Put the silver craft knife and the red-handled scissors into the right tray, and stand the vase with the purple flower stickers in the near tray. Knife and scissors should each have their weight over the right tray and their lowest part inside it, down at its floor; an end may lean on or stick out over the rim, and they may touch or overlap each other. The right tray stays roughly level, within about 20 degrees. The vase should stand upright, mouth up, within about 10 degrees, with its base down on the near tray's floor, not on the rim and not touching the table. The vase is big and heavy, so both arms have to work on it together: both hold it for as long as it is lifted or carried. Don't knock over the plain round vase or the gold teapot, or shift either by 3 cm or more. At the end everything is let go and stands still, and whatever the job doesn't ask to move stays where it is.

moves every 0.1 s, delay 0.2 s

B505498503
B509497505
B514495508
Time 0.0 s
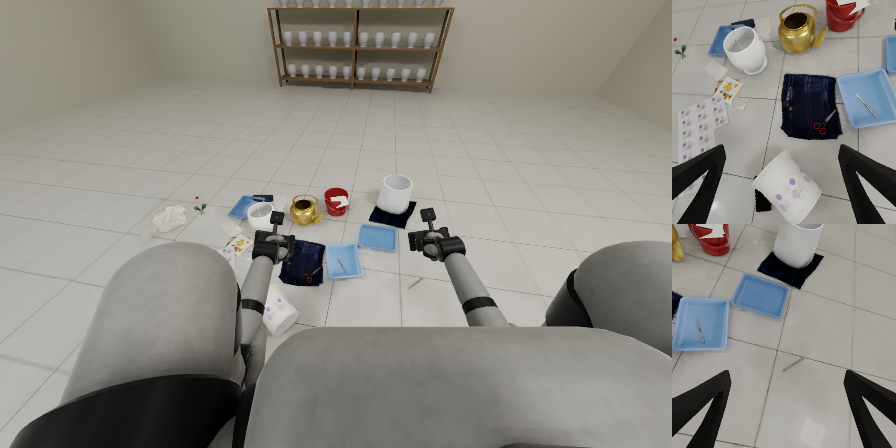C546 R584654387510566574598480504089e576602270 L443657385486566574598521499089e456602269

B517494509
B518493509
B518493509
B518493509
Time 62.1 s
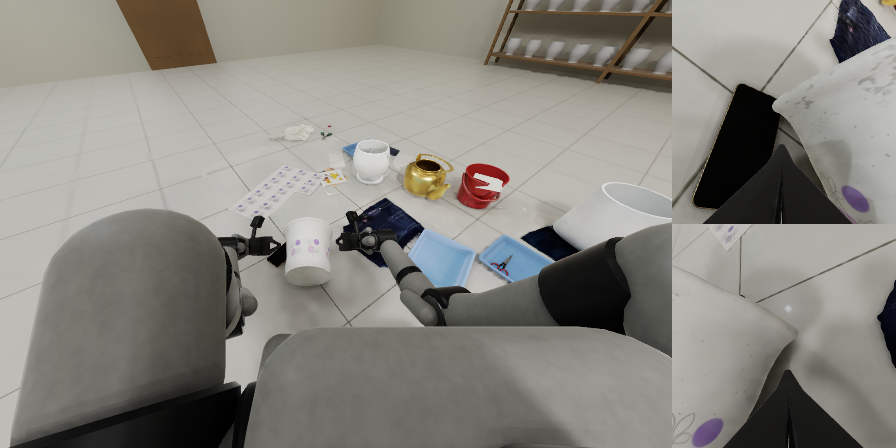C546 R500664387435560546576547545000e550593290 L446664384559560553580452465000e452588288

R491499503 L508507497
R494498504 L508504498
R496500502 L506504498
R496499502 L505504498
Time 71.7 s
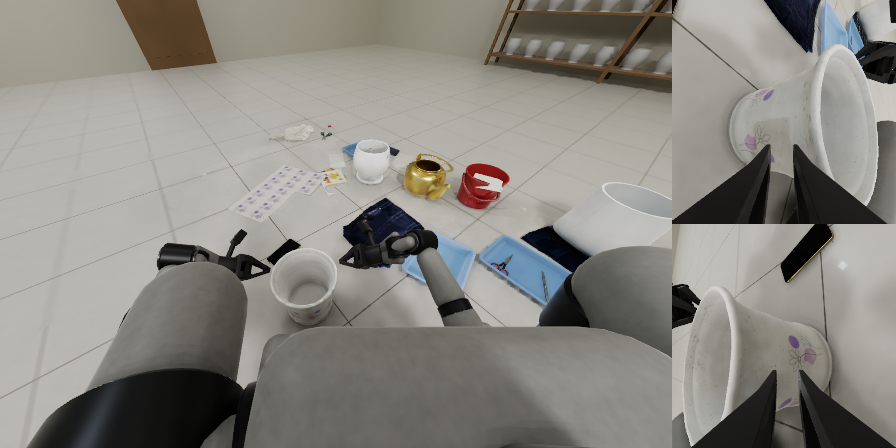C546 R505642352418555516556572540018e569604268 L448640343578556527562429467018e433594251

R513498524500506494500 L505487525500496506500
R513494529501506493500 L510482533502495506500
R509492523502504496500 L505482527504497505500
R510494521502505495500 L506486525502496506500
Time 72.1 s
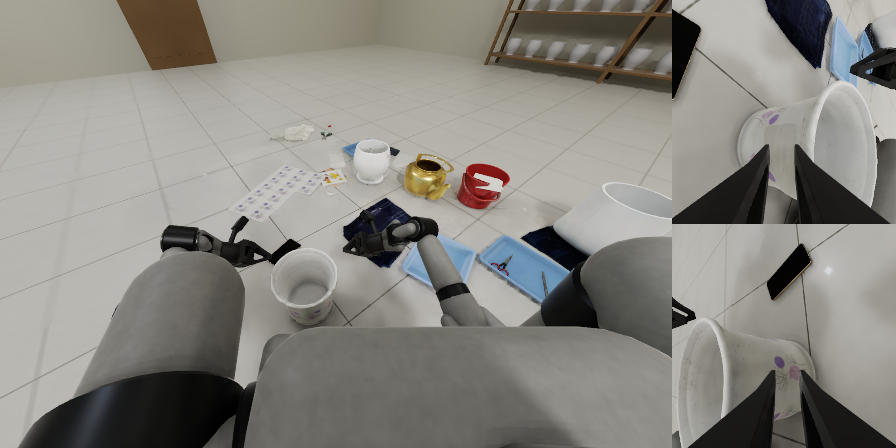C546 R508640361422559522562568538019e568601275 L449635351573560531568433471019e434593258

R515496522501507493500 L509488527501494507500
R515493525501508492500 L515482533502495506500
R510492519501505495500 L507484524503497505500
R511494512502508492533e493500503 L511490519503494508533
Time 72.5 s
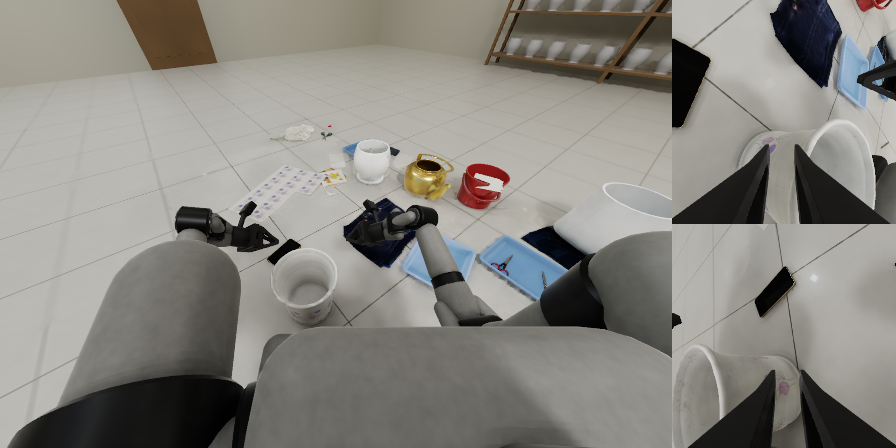C546 R511636370428563528569563534019e564600279 L454630361567565536574438474019e439594266

R517495510502513488533e486505496 L515497517502489512533
R515491506503515488520 L527497515503489511520
R513490503503515488500 L528499511503489511500
R513494499502514488500 L524503506502489511500
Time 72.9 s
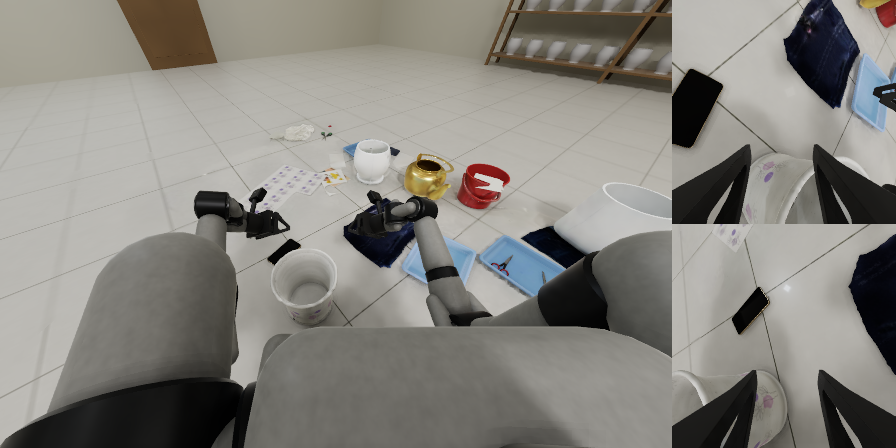C546 R516633376442571540581552526049e559599280 L460625370554571545584449480050e448596272

R512496497501512490500 L522505504501490509500
R510497496501509492500 L517504502501492506500
R507499497501505495500e480502493 L509502501501496503500
R507500498500505495500e479501494 L504503501501496504500
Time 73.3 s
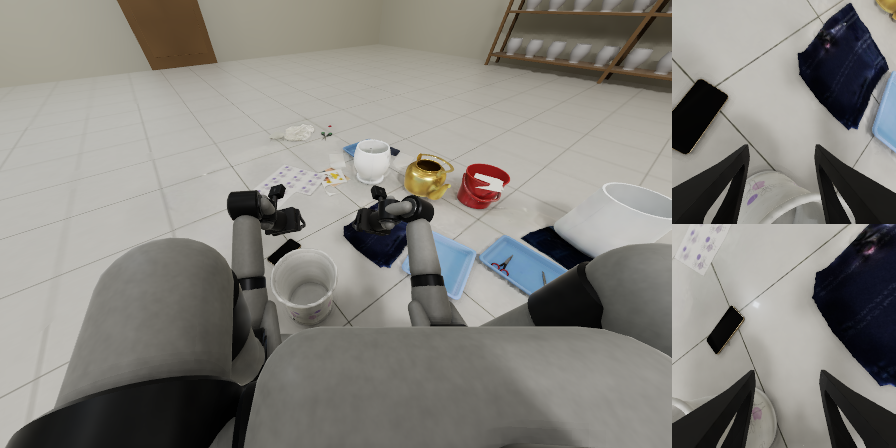C546 R520629376459576551591540513050e550602277 L469626373537576553592462490051e463602274

R504498498500505497500 L502503502500495506500
R504497498501505496500 L508503502501496504500
R508499498501505495500 L505501502501496504500
R506500498500504496500 L502503501501496504500
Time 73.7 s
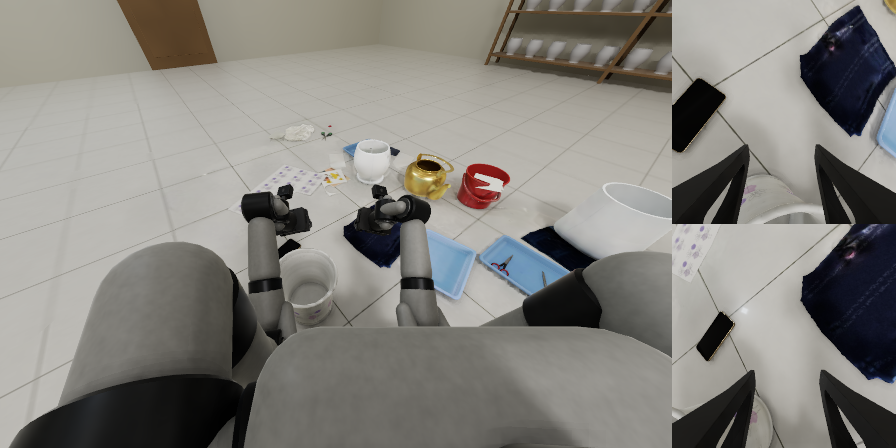C546 R522627376468577555594534507050e542602274 L475626374530577555594467495051e471603274

R508499500501505496500e484499496 L503502501501497504500
R507498500501505496500e482498495 L502502502501496504500
R501499498 L501502502501497503500
R501502498
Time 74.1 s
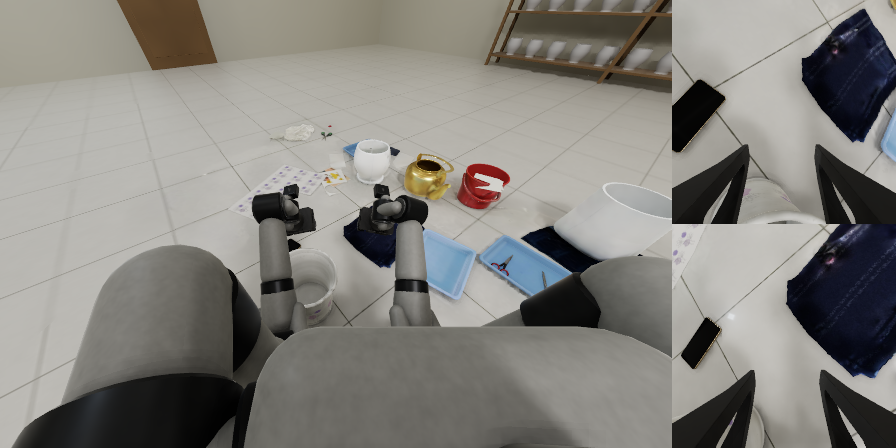C546 R525627375477578558596528502050e539602273 L477626374525578557596471498051e476603273

R503503498 L495502500
R503503498 L495502499
R503502499 L495502500
R502502499 L496502500
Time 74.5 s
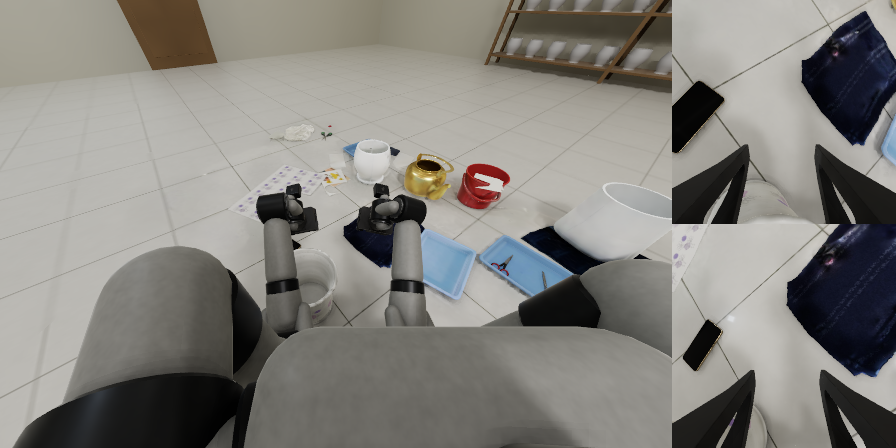C546 R524626375477578558596528501050e537601272 L479626375524578558596471499051e478604273

R502501499 L497501500
R502501499 L498501500
L499501500
L499501500
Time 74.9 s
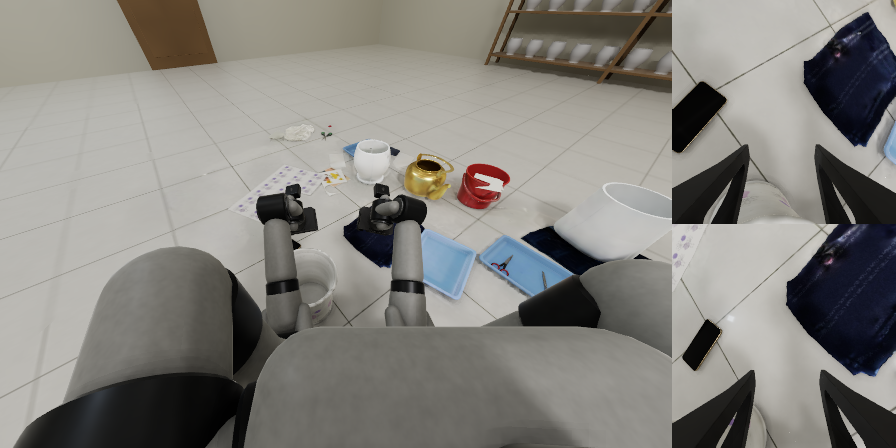C546 R524626375477578558596528500050e536601272 L478626375523578558596472500051e478604273

hold
B495503500
B491505500
B487508500
B484509500
B483509500
B483509500
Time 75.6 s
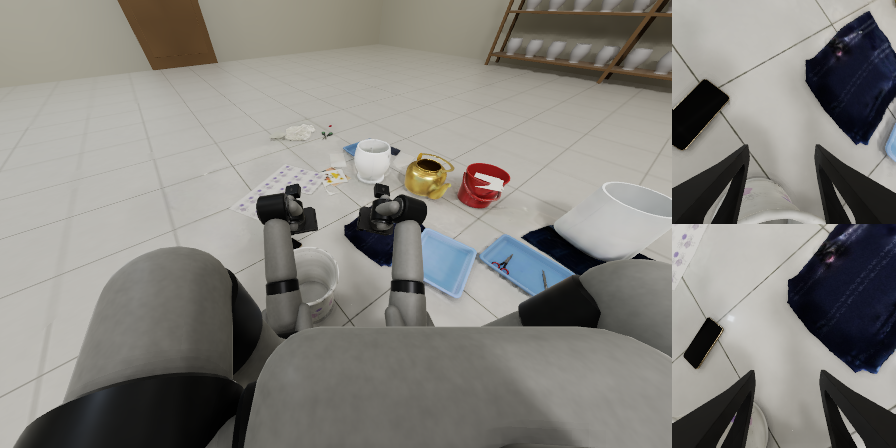C546 R524626375477578558596528500050e537601272 L478626375523578558596472500051e478604273

B483509500
B483509500
B483509500
B483509500
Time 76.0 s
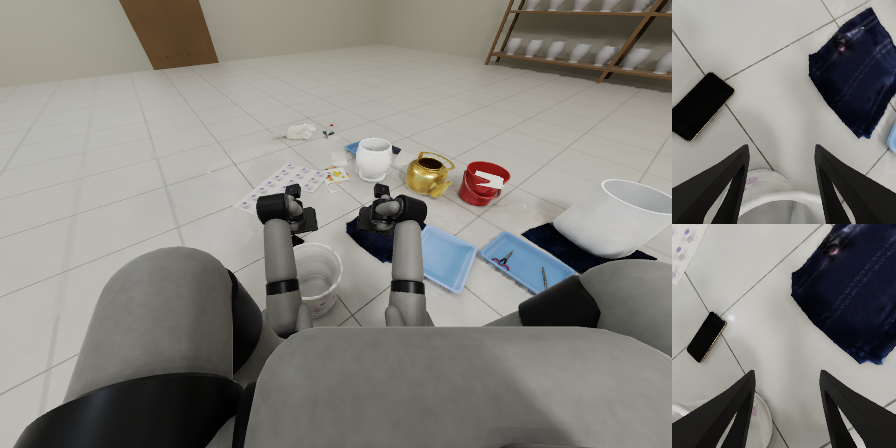C546 R525626375477578558596528500050e537602272 L478626375523578558596472500051e478604273

B483509500
B483509499
B483508500
B483508500
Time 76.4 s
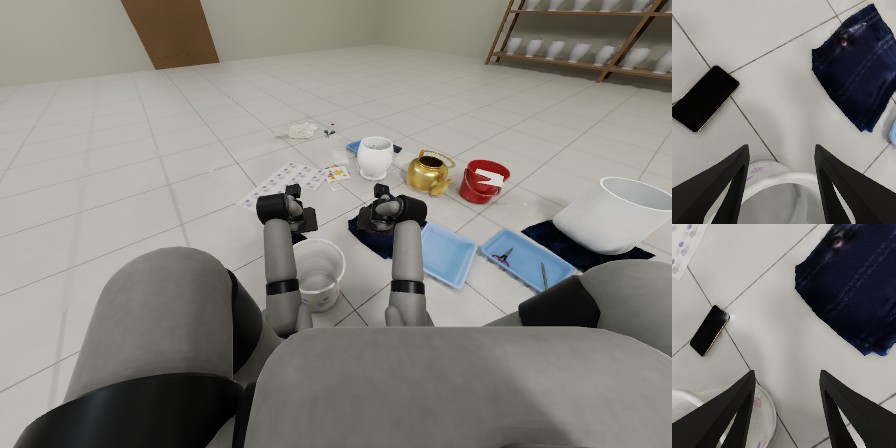C546 R525626375477578558596528500050e537602272 L478626375523578558596472500051e478604273

B483508500
B484509500
B484509500
B484509500
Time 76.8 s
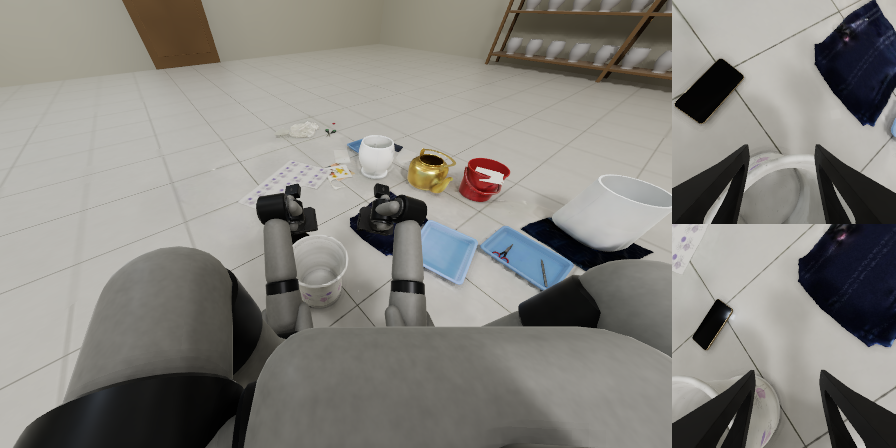C546 R525626375477578558596528500050e537602272 L478626375522578558596472500051e478604273

B483509500
B483509500
B483509499
B483509499
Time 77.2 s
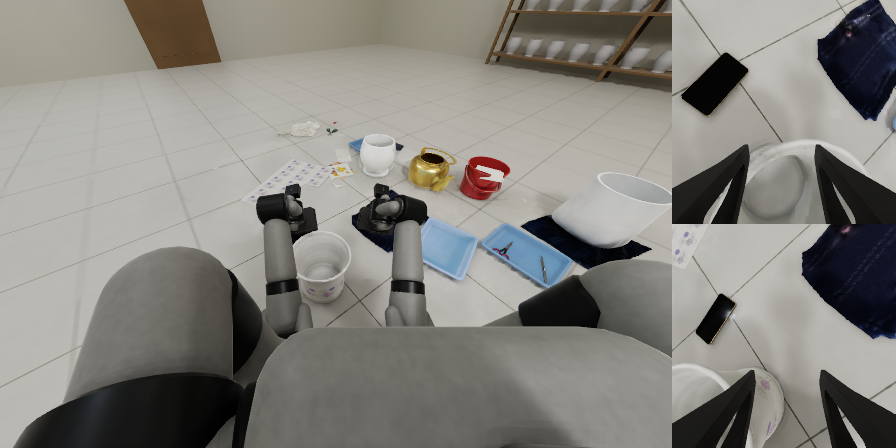C546 R525626375477578558596528500050e537602272 L478626375522578558596472500051e478604273

B483509500
B483509500
B483509500
B483508500
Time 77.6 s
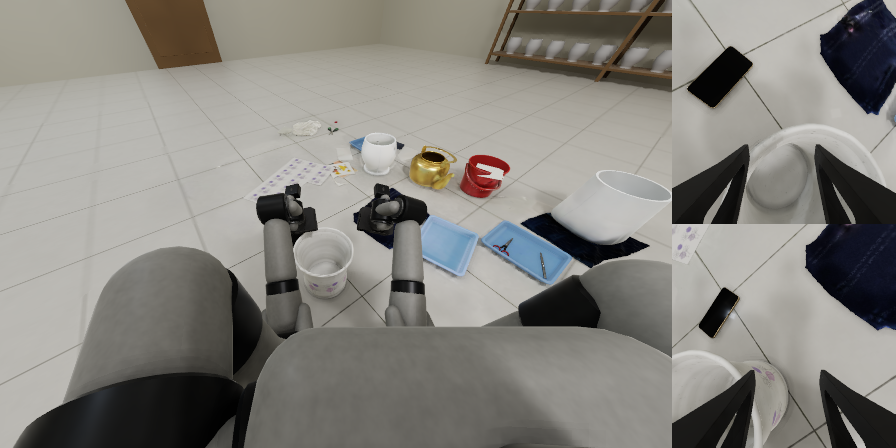C546 R525626375477578558596528500050e537602272 L478626375522578558596472500051e478604273

B483508500
B483508500
B483509500
B483509500
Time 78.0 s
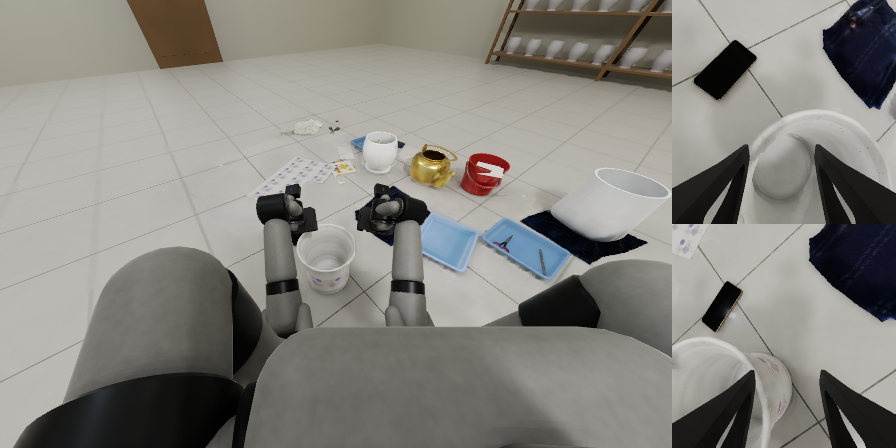C546 R525626375477578558596528500050e537602272 L478626375522578558596472500051e478604273

B483509500
B483509499
B483509500
B483509500
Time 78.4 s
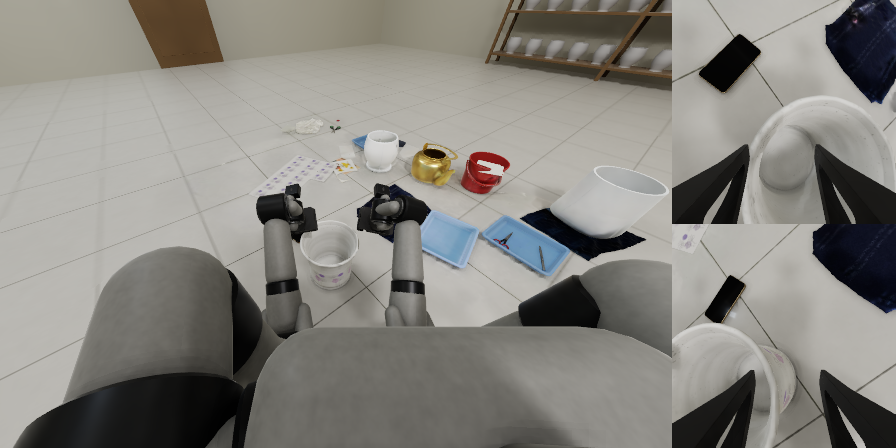C546 R525626375477578558596528500050e537602272 L478626375522578558596472500051e478604273

B483509500
B483509500
B483509500
B484509500
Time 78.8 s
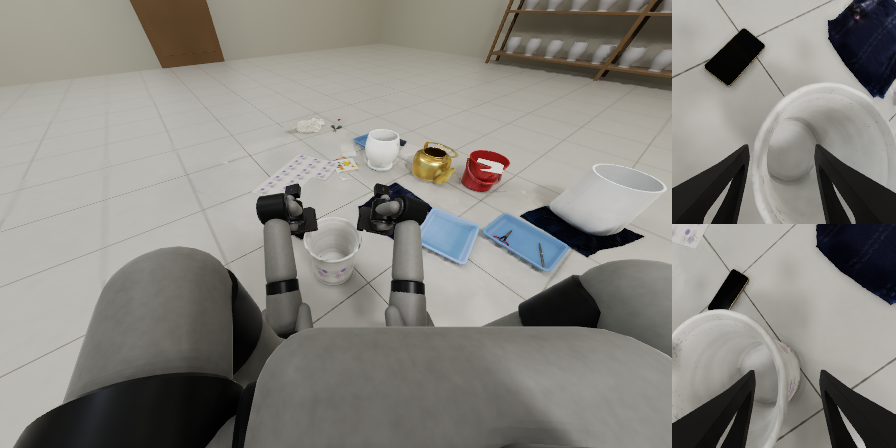C546 R525626375477578558596528500050e537602272 L478626375522578558596472500051e478604273

B484508500
B484508500
B488506499
B492504500
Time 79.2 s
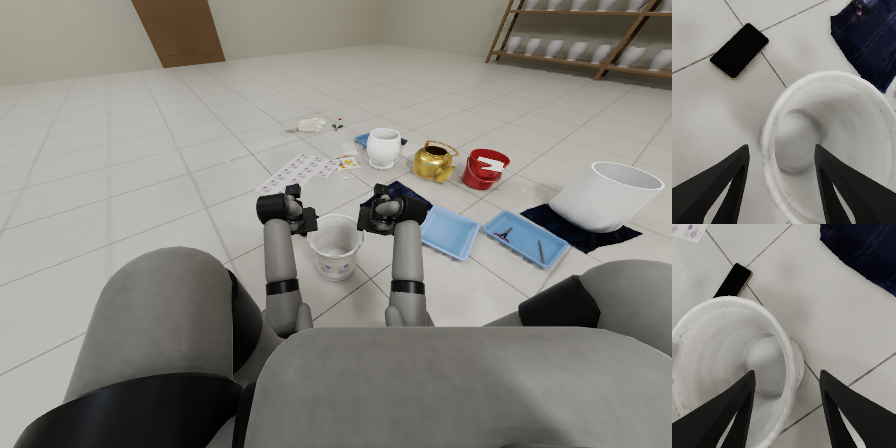C546 R525626375477578558596528500050e537602272 L478626375522578558596472500051e478604273

B495502500
hold
hold
hold
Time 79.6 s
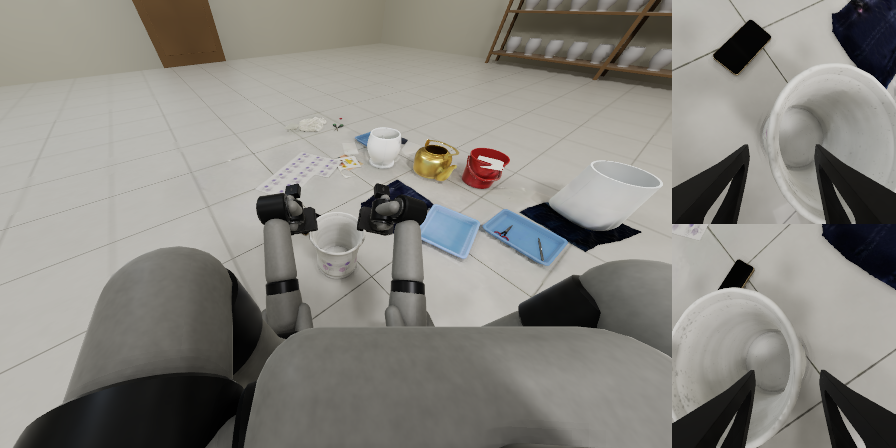C546 R525626375477578558596528500050e537601272 L478626375522578558596472500051e478604273

hold
R498513501497499500500 L501512500496501499500
R497524502493498500500 L503524501493502499500
R495527504494498500500 L504527503494502499500
R494519508 L503519508
R496510507e493498502 L501509506
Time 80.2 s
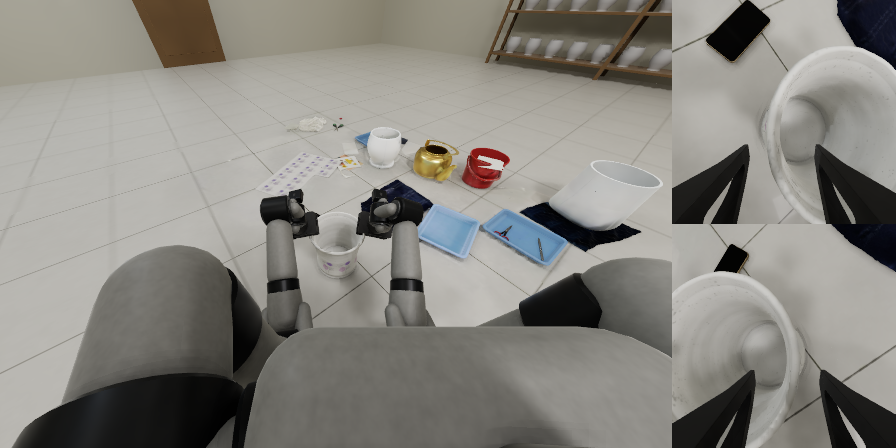C546 R524633374477582552596527500050e537601273 L479633374524581553596472500051e478603274

R497510506e491497502 L502509505
R493509506 L503510506
R493512505 L504512505
R497508504 L503505504
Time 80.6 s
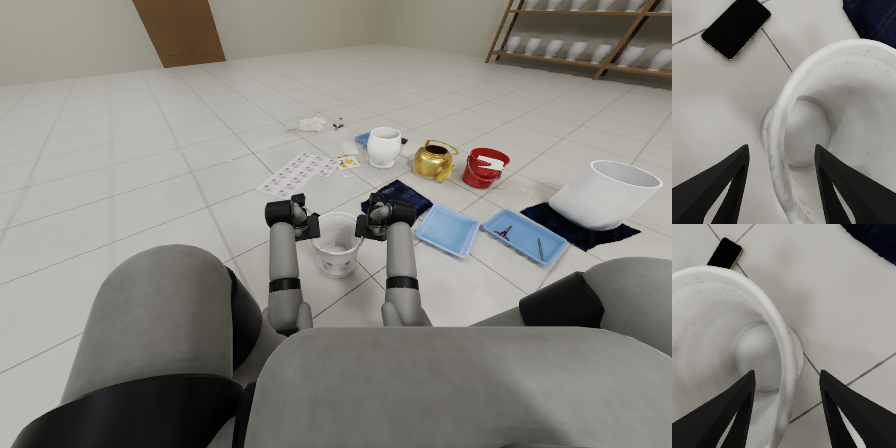C546 R523638377477582552597526501050e536600274 L480638376524582552596472499051e478603275

R497505504 L502504504
R496504505 L502505505
R496506505 L502506505
R496506506 L502504505
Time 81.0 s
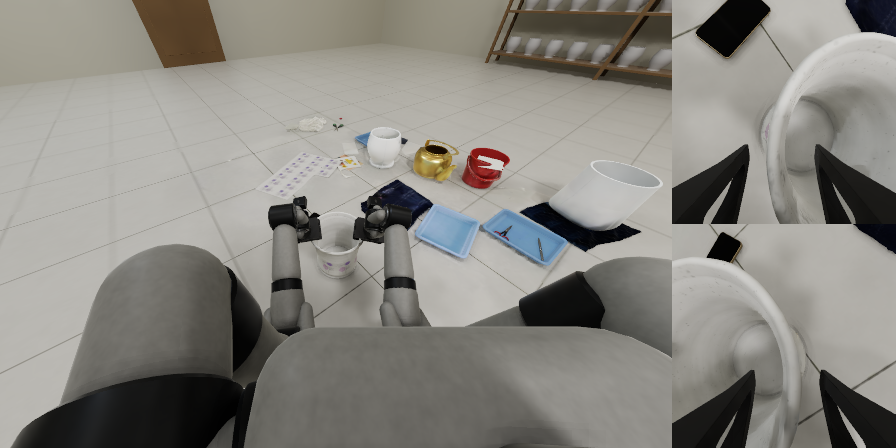C546 R522642377477583551596527500050e535600275 L480642377524582552596472499051e478603275

R496505506 L502504505
R497503505 L502503505
R497500504501500501460 L501501504500499499460
R498499504501500501460 L500498503500499500460
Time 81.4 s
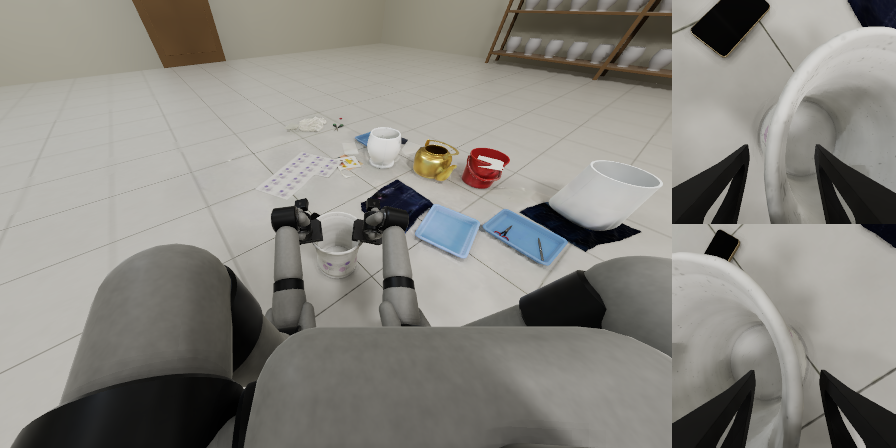C546 R522645378477583551596527500050e535600275 L481645378524582552596472499051e479603275

R498499503501500501463 L500497503500500500462
R500500502500500500483 L499498502500500500482
R500499503500500501484 L501498502500500499483
R499499502500500501484 L501498502501500499483
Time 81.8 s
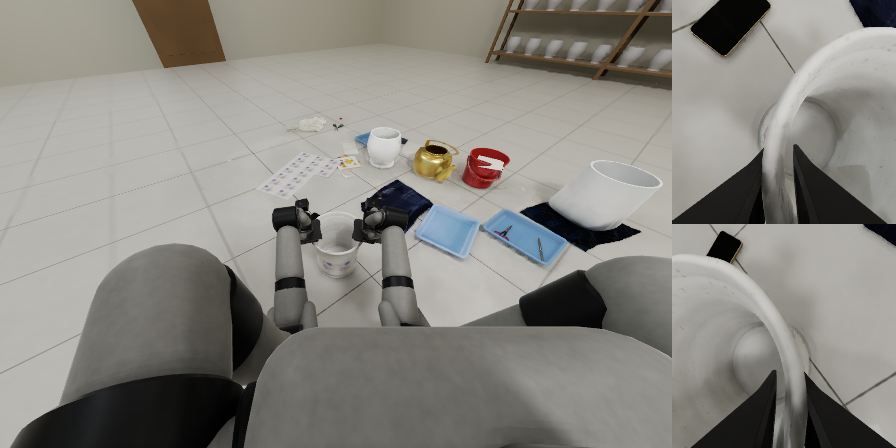C546 R521644379476582552596527501017e535600276 L481645379524582552596472500017e480602276

R500499502 L501498502501500499483
R500499502
hold
R500499502
hold
R500499502
R500499502
R500499502
R500500502
R500499502
R500499502
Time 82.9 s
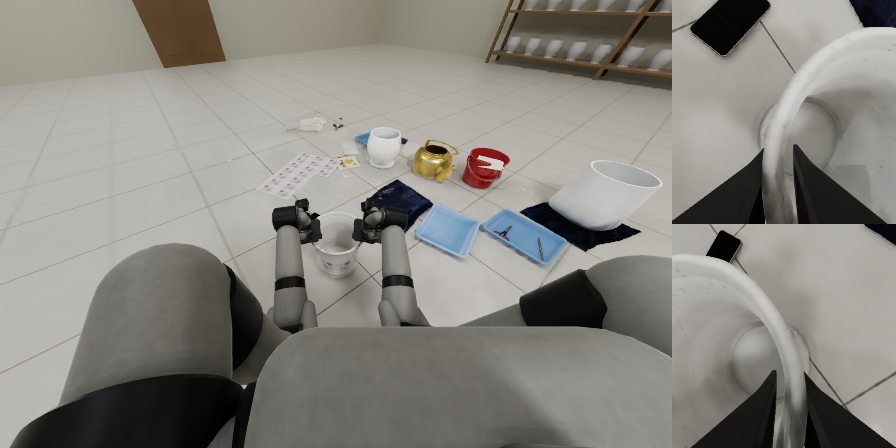C546 R521644379476583551596527500017e535599276 L481645379524582552596472500017e480602276

R500499502
R500499502
R499499502
R500495502 L500495500
R500490502 L500491500
R500481502 L500481500
R499473503502500500486 L500474501500500500486
R498467505503500500490 L501469503501500501490
R498465507503500500491 L502467505501500501490
R509470509502500500491 L513473507501500501491
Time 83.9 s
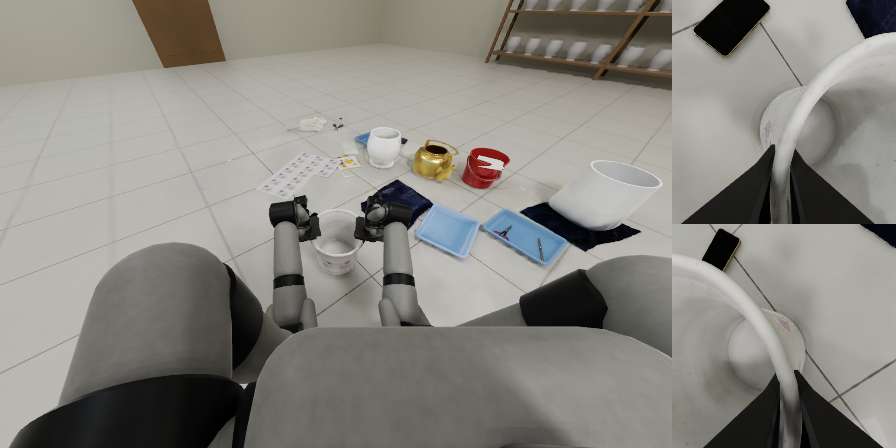C546 R522640378477584550596527500009e535599276 L481640378524583551596471501010e480602277

R517476511502500501491 L521479509
R516482511 L520485507
R511488509 L516492505
R510491507 L515495505
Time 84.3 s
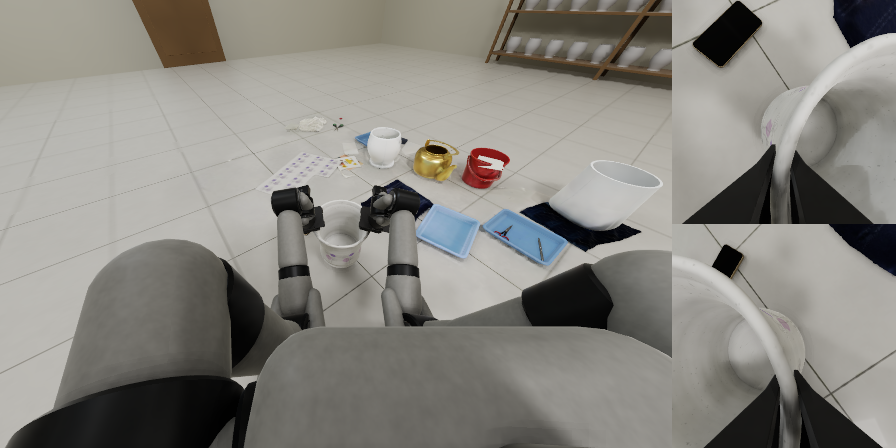C546 R526632380477584550596527499009e536598279 L485632380524582552596471501010e483600280

R510492507 L515496504
R507491507 L512495505
R504491507503499501492 L509495504
R503492506 L508496503
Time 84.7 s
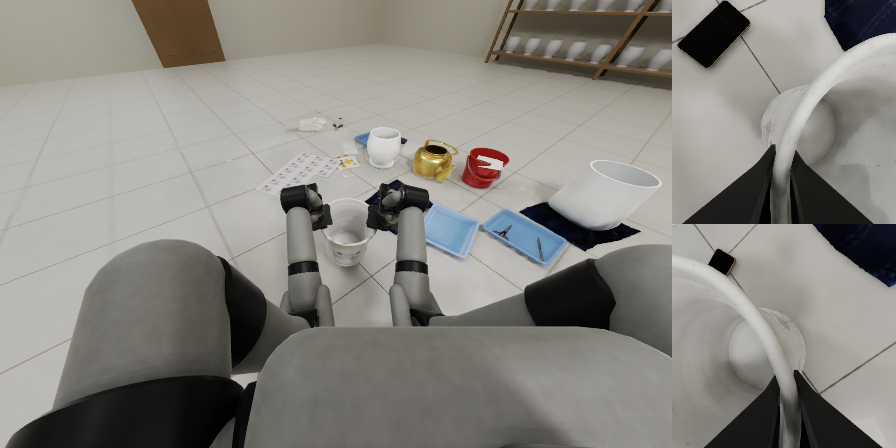C546 R532632381477584550596527499009e539598281 L490631381524582551596471501010e487599281

R503492506 L508496503
R504493506 L510496504
R503493506 L508496503
R499493505 L505496502
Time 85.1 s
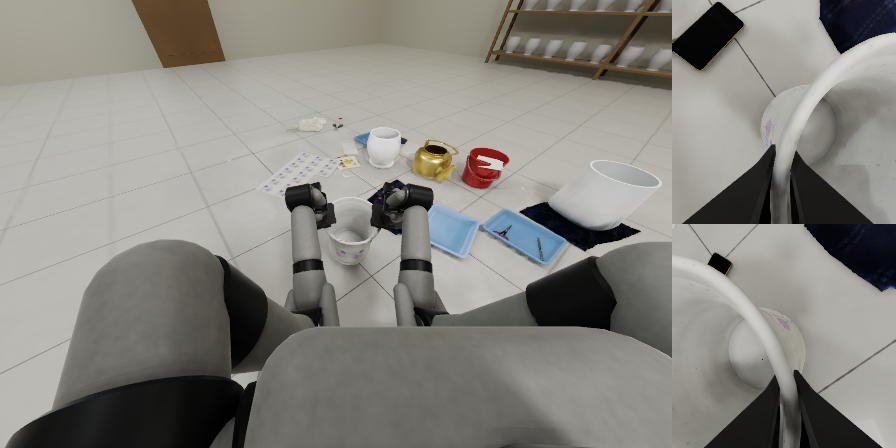C546 R535631382477583550596527499009e541598282 L493631382525582551596471501010e488598282

R497493504 L502496501
R496493504 L502497501
R496493504 L502497501
R496494504 L502497501
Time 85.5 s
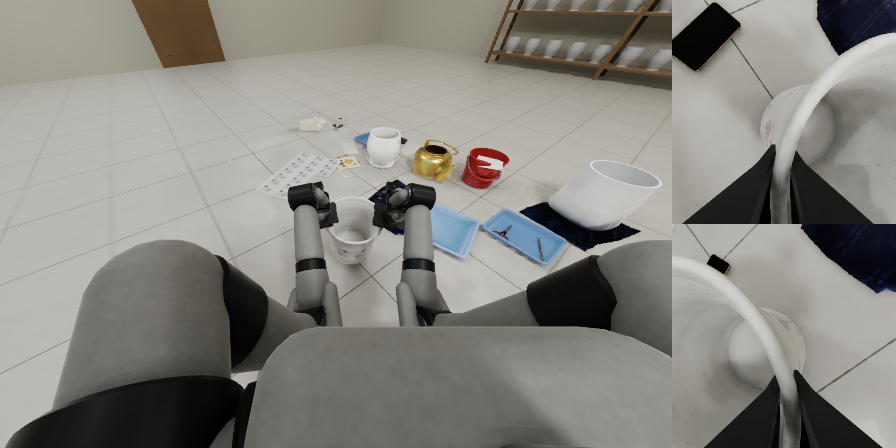C546 R536631382477583551596527499009e542598282 L495631383525582551596471501010e489598282

R496493503 L501497501
R497495503 L501498501
R498496502
R498496502
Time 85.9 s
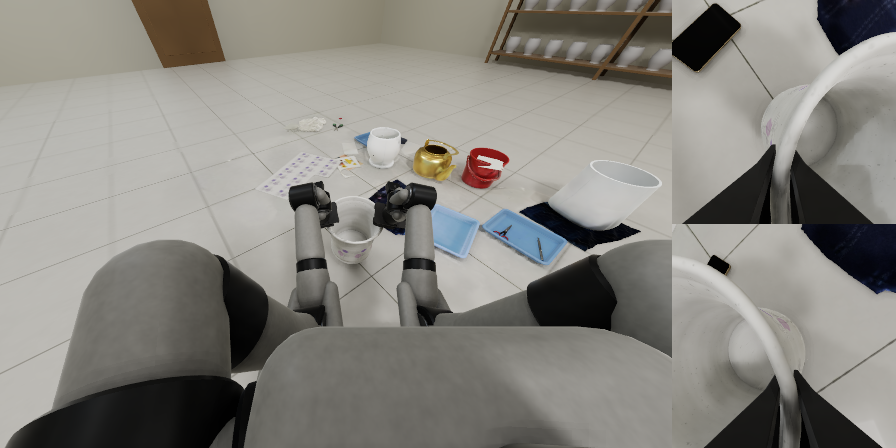C546 R536631383477583551596527499009e543598282 L495631383524582551596471501010e490598282

R498497502
R498498501
R498498501
R498498501
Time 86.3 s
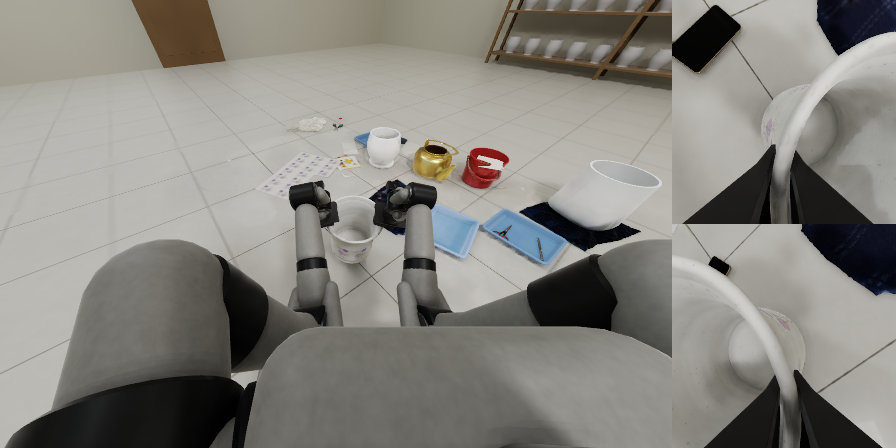C546 R536631383477583551596527500009e543597283 L495630383524582552596472501010e490597282

R498499501
R498499501
R498499501
R498500500
hold
R498500500
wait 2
B503496497
B506492495
B509489493
B511486492
B512485491
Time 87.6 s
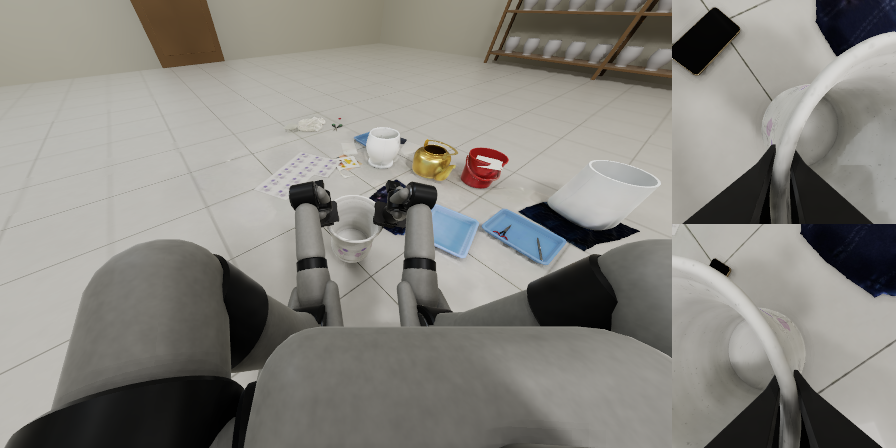C546 R536630383477583551596527500009e543597283 L495630383523582552596472501010e490597283

B512485491
B512485491
B512485492
B512486492
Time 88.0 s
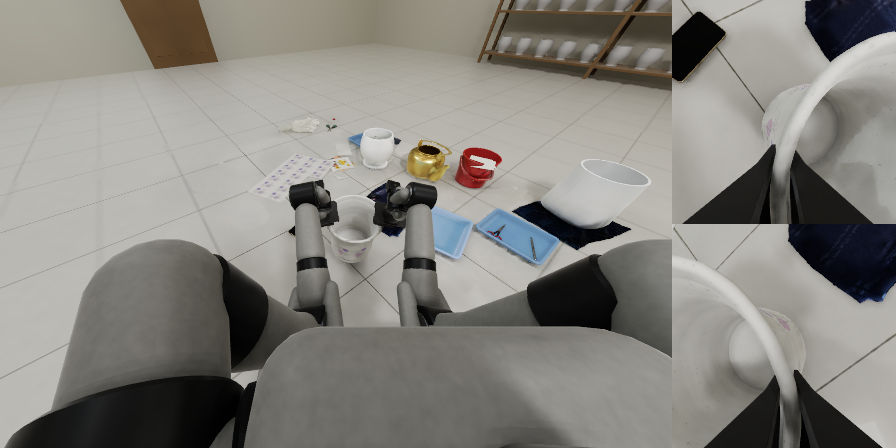C546 R536630383477583551596527500009e543597282 L495630383523582552596472501010e490597282

B512486492
B512486491
B512485491
B512485491
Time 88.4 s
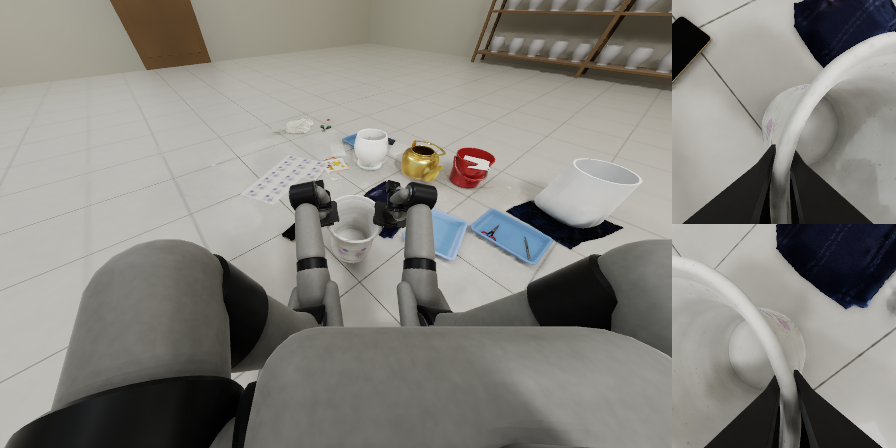C546 R536630383477583551596527500009e543597282 L495630383523582552596472501010e490597282

B512485491
B512485492
B512485492
B512485492
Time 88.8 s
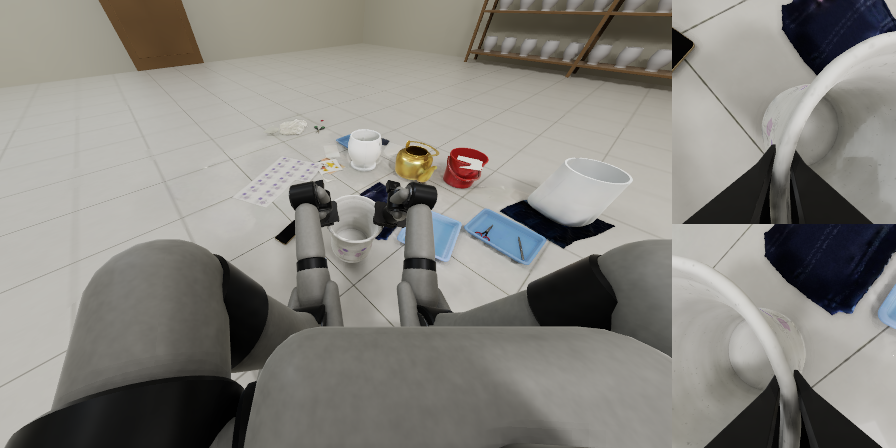C546 R536630383477583551596527500009e543597282 L495630383523582552596472501010e490597282

B512485492
B512486491
B511486491
B511486491
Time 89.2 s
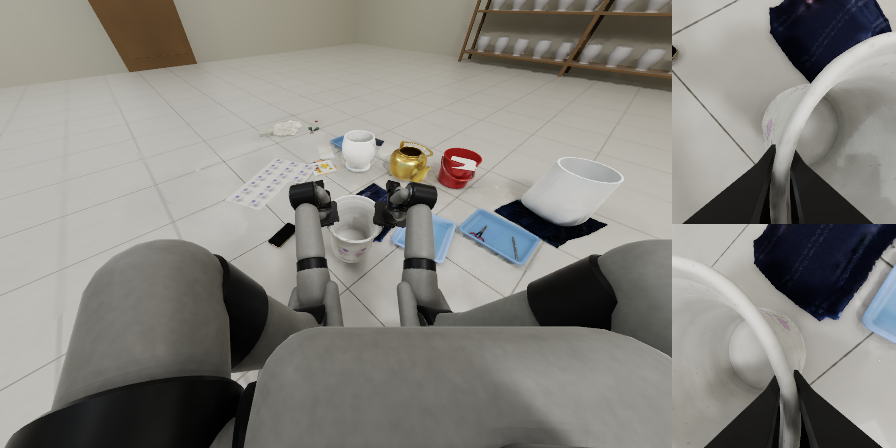C546 R536630383477583551596527500009e543597282 L495630383523582552596472501010e490597282

B511485492
B512485492
B512485491
B512485491
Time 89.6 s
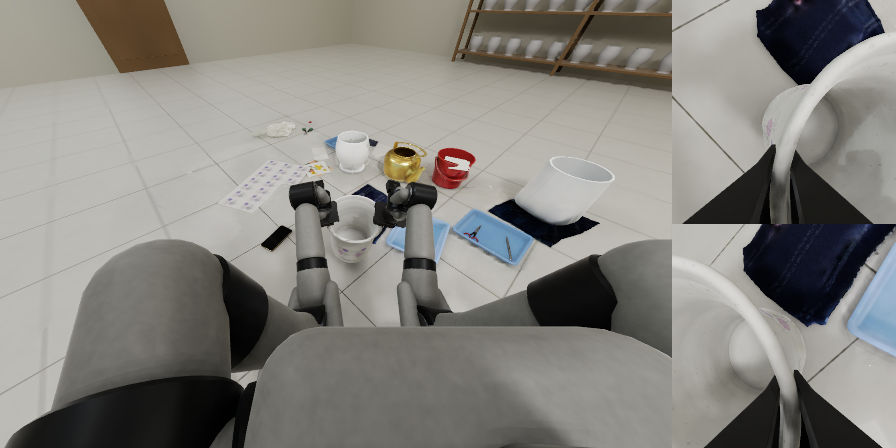C546 R536630383477583551596527500009e543597282 L495630383523582552596472501010e490597282

B512485491
B512485492
B512486492
B512486492
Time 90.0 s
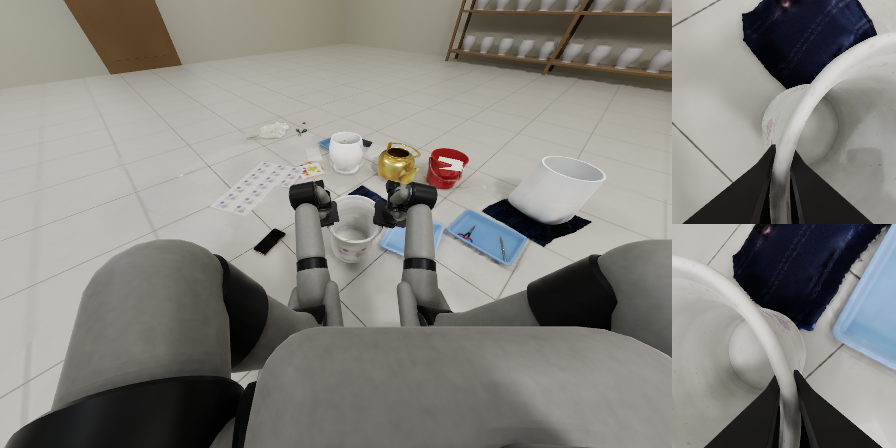C546 R536630383477583551596527500009e543597282 L495630383523582552596472501010e490597282

B512486492
B512485491
B512485491
B512485491
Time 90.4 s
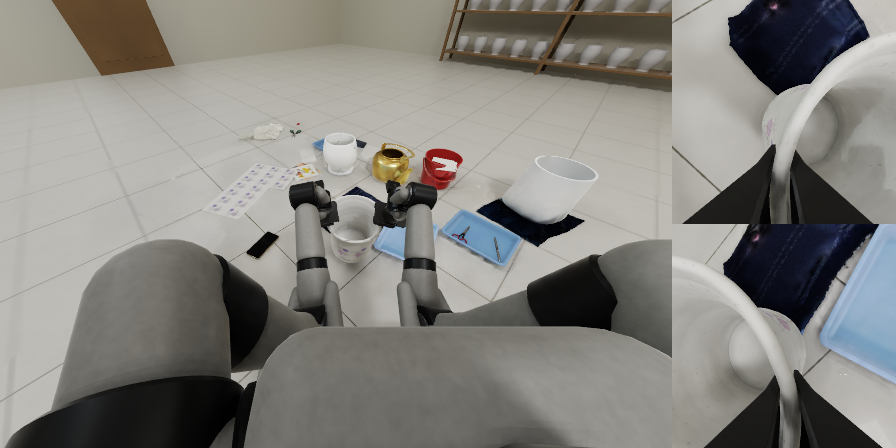C546 R536630383477583551596527500009e543597282 L495630383523582552596472501010e490597282

B512485491
B512485492
B512485492
B512485492
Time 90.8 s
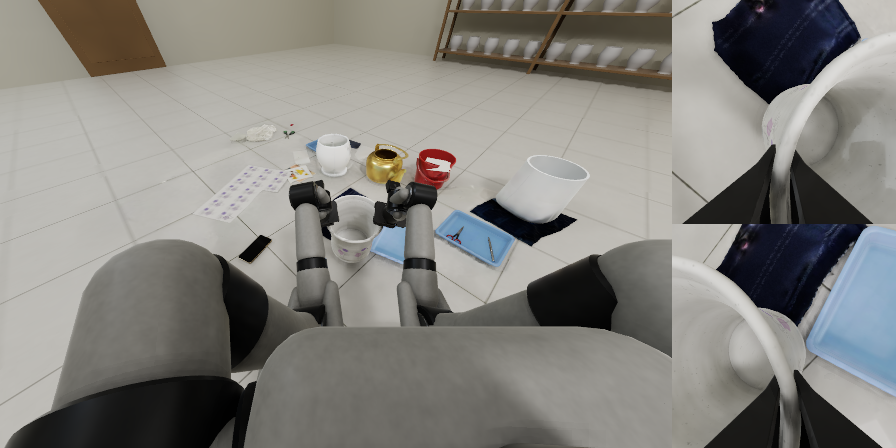C546 R536630383477583551596527500009e543597282 L495630383523582552596472501010e490597282

B512486491
B512486491
B512486491
B512485491
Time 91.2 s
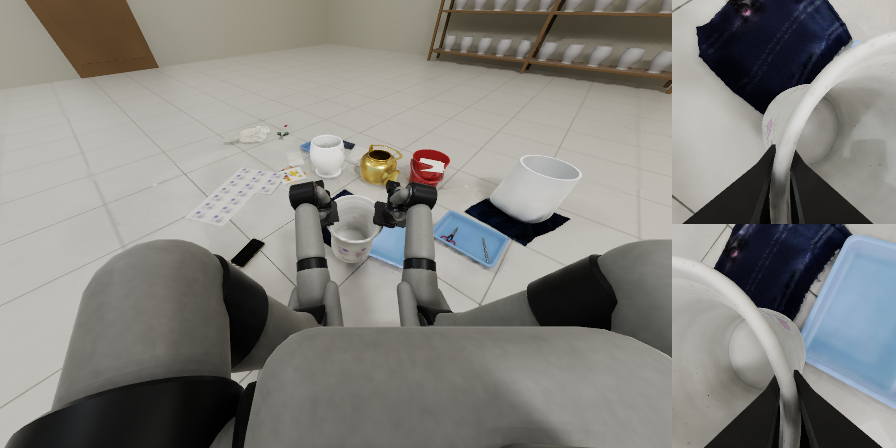C546 R536630383477583551596527500009e543597282 L495630383523582552596472501010e490597282

B512485492
B512485492
B512485492
B512485492
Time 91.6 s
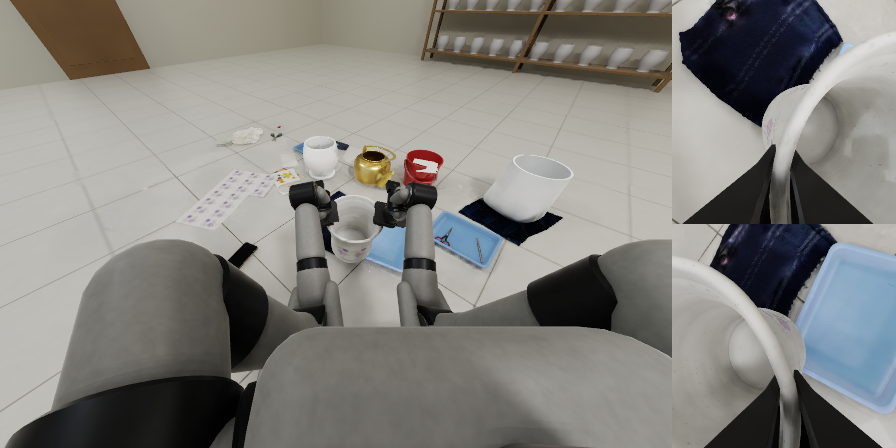C546 R536630383477583551596527500009e543597282 L495630383523582552596472501010e490597282

B512486491
B512486491
B512486491
B512485492
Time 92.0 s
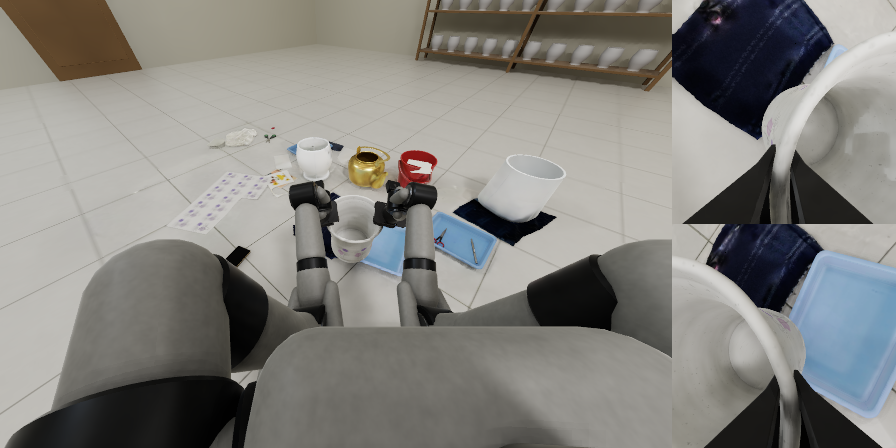C546 R536630383477583551596527500009e543597282 L495630383523582552596472501010e490597282

B512485492
B512485492
B512485491
B512485491
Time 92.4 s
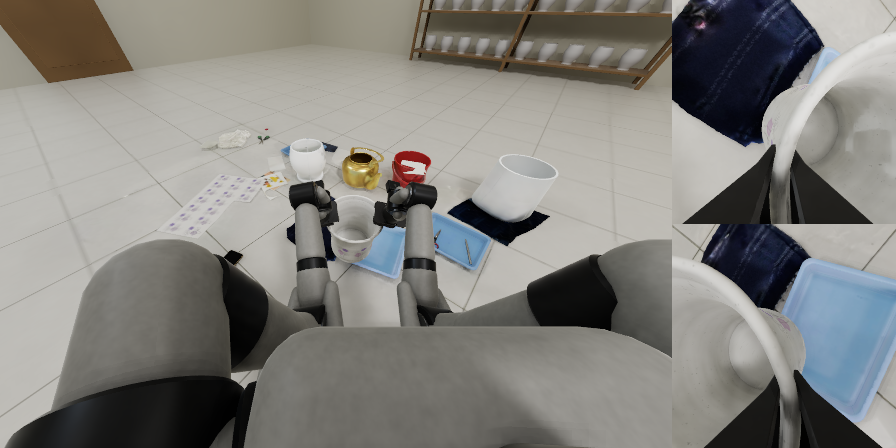C546 R536630383477583551596527500009e543597282 L495630383523582552596472501010e490597282

B512485491
B512485491
B512486492
B512486492
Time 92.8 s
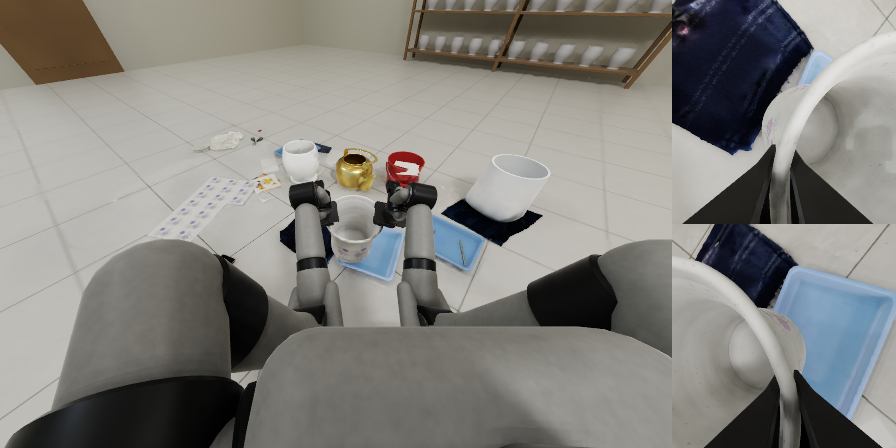C546 R536630383477583551596527500009e543597282 L495630383523582552596472501010e490597282

B512486492
B512485491
B512485491
B512485491
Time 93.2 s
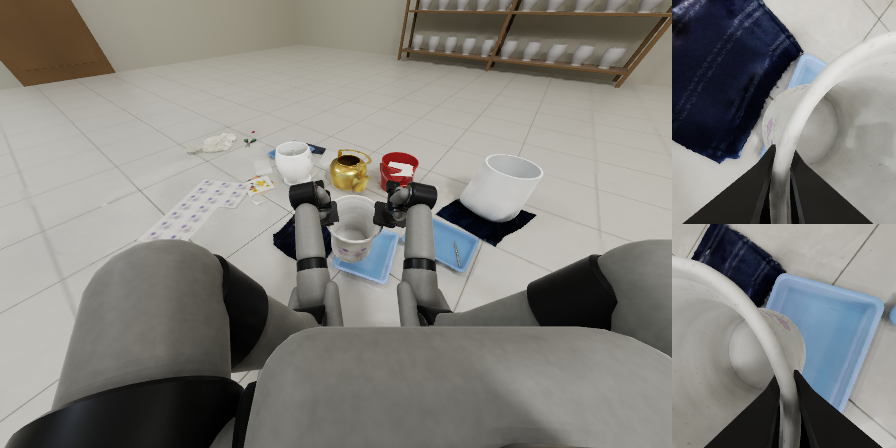C546 R536630383477583551596527500009e543597282 L495630383523582552596472501010e490597282

B512485492
B512486492
B512486492
B512486491
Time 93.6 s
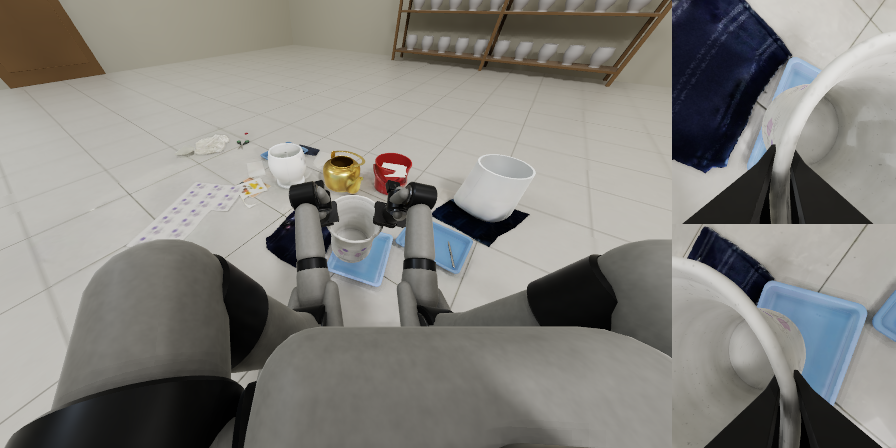C546 R536630383477583551596527500009e543597282 L495630383523582552596472501009e490597282

B512485491
B509489494
B506493497
hold
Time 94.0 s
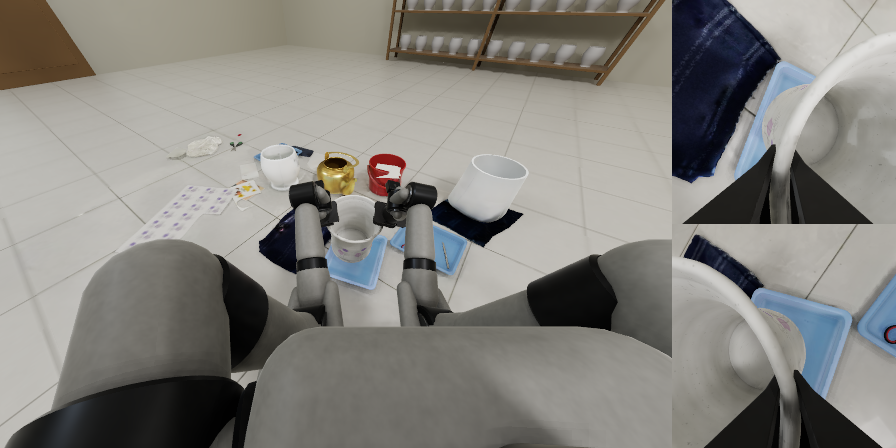C546 R536630383477583552596527500009e542597282 L495630383523582552596472501009e489597282

hold
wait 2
R503510501493500500491 L504510500494500500491
R508519501486500500491 L508520501487500500491
R509522502487501500491 L510521502487501499491
